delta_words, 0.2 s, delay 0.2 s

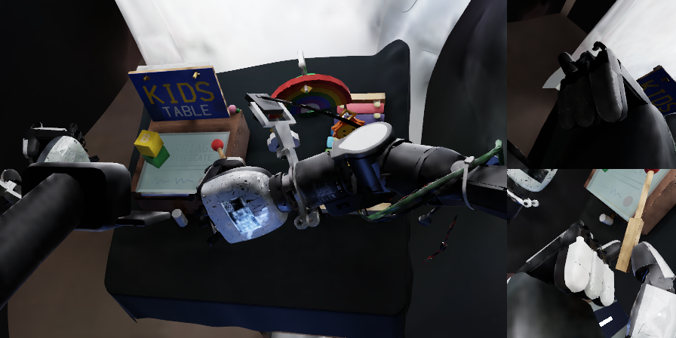R -160 611 390, -29 78 55, 93 9 36, 13, tips 14 87 73, 13 48 76, 17 73 10, 36 72 1, 51 71 -11. L -501 581 492, -59 63 50, 64 -1 77, 72, tips 37 -119 76, 34 -21 80, 22 -73 14, 35 -72 0, 48 -70 -14. Camera 724, -18 80 57, 98 22 0

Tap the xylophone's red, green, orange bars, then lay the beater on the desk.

R left 53 down 8 away 63 tipaway 5 ccw 15 tipright 4 close 13t500500500i500500500 L right 0 open 6t500501500i500499500
